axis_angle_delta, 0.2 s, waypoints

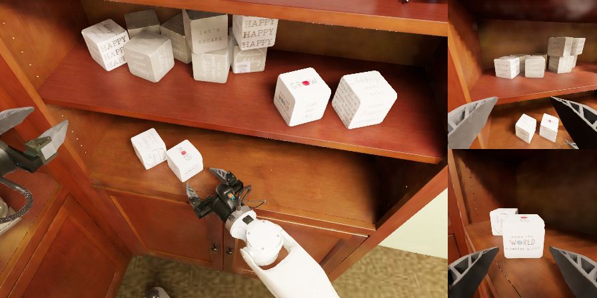R 499 91 42, 77 63 -11, 64 -77 0, 83. L 426 340 360, 90 -40 -17, -40 -91 0, 83. Camera 69 20 752, 60 1 -80, 1 -100 0

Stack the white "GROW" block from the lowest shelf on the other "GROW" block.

right position: 1.1 0.6 -0.2; rotation: -0.22 0.30 -0.93 0.3; gripper: 8.4
left rotation: 0.30 -0.07 -0.95 0.1; gripper: 8.4
